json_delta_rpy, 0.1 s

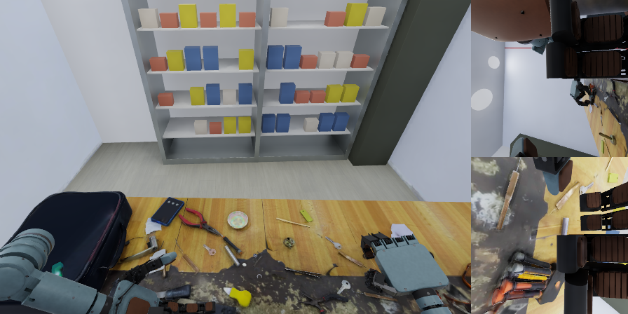R 365 -369 62, 19 -11 -97, -92 32 -22, 30, tips -72 -76 105, -75 -114 112, -54 -127 111, -14 -81 61, 5 -92 52. L 256 104 188, 22 -76 61, -39 -64 -66, 146, tips -81 47 121, -118 210 87, -92 222 82, -12 82 61, 8 92 53. Base. Camera 56 2 664, 79 0 -61, 0 -100 0

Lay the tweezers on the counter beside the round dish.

{"right": {"position": {"x": 1.1, "y": 26.4, "z": -0.2}, "rotation": {"roll": -0.2, "pitch": -1.1, "yaw": 1.7}, "grip": 0.22}}
